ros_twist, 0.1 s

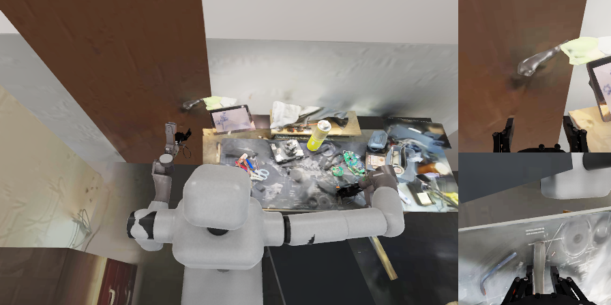R 260 -576 22, -2 38 -93, 3 93 38, 25. L 567 236 108, 94 -14 -31, -15 -99 0, 70. Camera -164 -32 1217, 48 1 -88, 3 -100 0

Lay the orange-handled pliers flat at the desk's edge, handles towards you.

right_twist: {linear: {x: 0.012, y: 0.059, z: 0.177}, angular: {x: -0.07, y: -0.28, z: 0.02}}
right_gripper: {position: 0.026}
left_twist: {linear: {x: 0.000, y: 0.000, z: 0.000}, angular: {x: 0.00, y: 0.00, z: 0.00}}
left_gripper: {position: 0.070}
